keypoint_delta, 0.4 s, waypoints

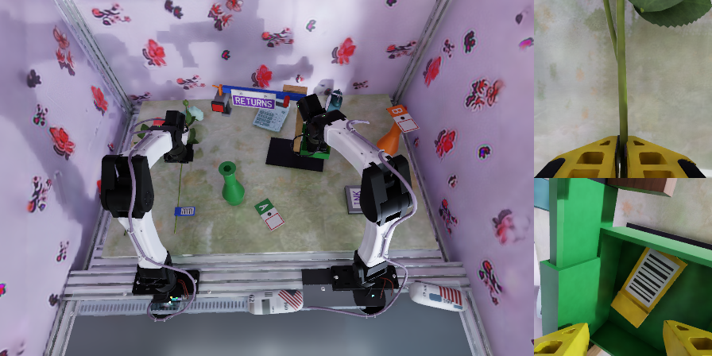R 150 793 625, 11 85 51, 7 51 -86, 46. L -331 886 612, -12 94 32, 99 12 2, 4. Camera 942, -2 86 51, 100 2 0

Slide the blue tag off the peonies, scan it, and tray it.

R500500500500498504500502496 L502424477494487532503488531
